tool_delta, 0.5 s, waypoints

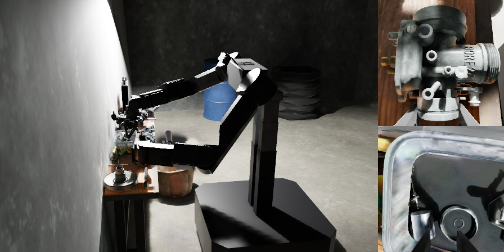R -316 742 1884, -18 96 -23, -23 18 96, 21. L -210 767 1621, -11 71 69, 99 0 16, 32. Base. Camera 796, 0 34 94, 100 0 0

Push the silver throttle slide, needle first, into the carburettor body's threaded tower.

R500488505503501497507 L500500500500500500468 B500500500
